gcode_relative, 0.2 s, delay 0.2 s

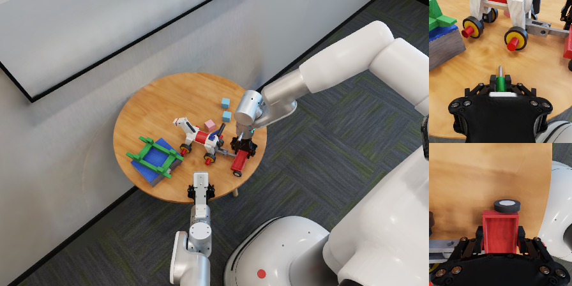R 435 -31 40, -4 -3 -100, -89 -45 5, 39. L 448 149 15, 68 -54 -50, -63 -78 -1, 13. Camera 134 358 932, 38 -33 -86, -64 -77 0

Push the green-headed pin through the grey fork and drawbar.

T1 G91 G1 X0.0 Y0.0 Z0.0 A0.0 B0.0 C0.0 S0.0
T2 G91 G1 X-0.5 Y-2.0 Z30.5 A0.1 B-0.3 C-0.9 S0.0
